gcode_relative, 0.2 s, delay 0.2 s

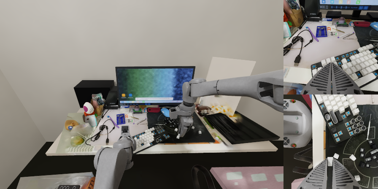R 571 -228 64, -1 0 -100, 100 3 -1, 14. L 531 118 52, 71 7 -70, 10 -99 0, 0. Base. Camera 46 25 668, 87 1 -50, 0 -100 -1

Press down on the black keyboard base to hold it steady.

T1 G91 G1 X12.2 Y42.5 Z0.4 A-0.2 B0.1 C6.5 S11.5
T2 G91 G1 X0.7 Y1.3 Z0.1 A0.1 B-0.1 C0.0 S0.0
